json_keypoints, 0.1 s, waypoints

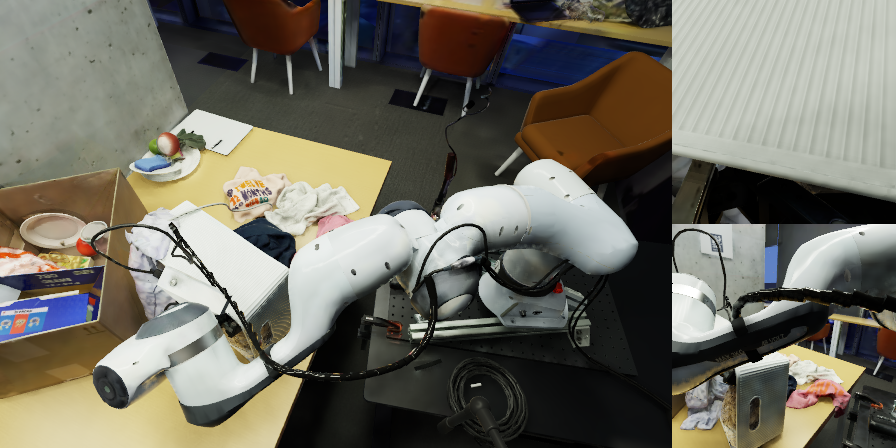R 665 220 212, -4 -75 -67, -98 16 -13, 89. Camera 344 528 980, 13 -59 -79, -98 -22 0
{"arm": {"points": [668.9, 309.8, 292.3, 717.6, 211.4, 219.5, 611.5, 229.3, 205.3]}}

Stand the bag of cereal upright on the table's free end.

{"arm": {"points": [665.8, 307.5, 292.3, 712.0, 207.5, 220.1, 606.7, 229.1, 204.5]}}
